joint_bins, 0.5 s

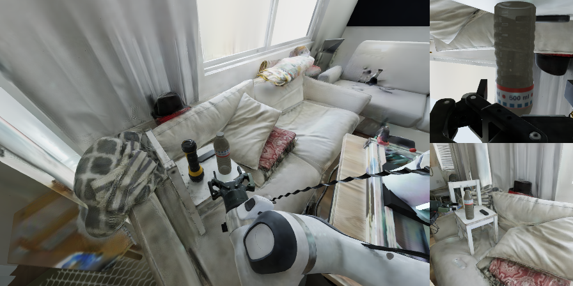R joints 102 75 -47 -114 -37 134 145, 492 242 397, 74 -66 -17, 66 75 -2, 88. Camera 320 486 827, 48 -54 -69, -78 -62 -6

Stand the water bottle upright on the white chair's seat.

129 129 127 129 130 128 127 255
